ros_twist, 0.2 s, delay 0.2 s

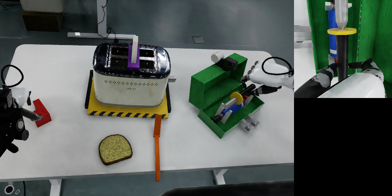R 500 -281 100, 17 13 -98, 83 52 21, 18, tips 19 132 183, 23 171 204, 3 129 154, -17 138 147, -37 148 142. L 448 419 60, 17 -26 -95, 83 56 -1, 58, tips -31 93 197, -34 181 206, -4 124 152, 14 136 145, 32 148 139. Camera -3 196 690, 62 -16 -77, -11 -99 12

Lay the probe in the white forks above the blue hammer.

right_twist: {linear: {x: -0.021, y: 0.010, z: -0.039}, angular: {x: 0.01, y: 0.03, z: -0.04}}
right_gripper: {position: 0.000}
right_thumb: {thumb_x: 0.000, thumb_y: 0.000, thumb_z: 0.000}
right_index: {index_x: 0.000, index_y: 0.000, index_z: 0.000}
right_middle: {middle_x: 0.000, middle_y: 0.000, middle_z: 0.000}
right_ring: {ring_x: 0.000, ring_y: 0.000, ring_z: 0.000}
right_little: {little_x: 0.000, little_y: 0.000, little_z: 0.000}
left_twist: {linear: {x: 0.000, y: 0.001, z: -0.046}, angular: {x: 0.00, y: 0.00, z: 0.00}}
left_gripper: {position: 0.055}
left_thumb: {thumb_x: 0.000, thumb_y: 0.000, thumb_z: 0.000}
left_index: {index_x: 0.000, index_y: 0.000, index_z: 0.000}
left_middle: {middle_x: 0.000, middle_y: 0.000, middle_z: 0.000}
left_ring: {ring_x: 0.000, ring_y: 0.000, ring_z: 0.000}
left_little: {little_x: 0.000, little_y: 0.000, little_z: 0.000}
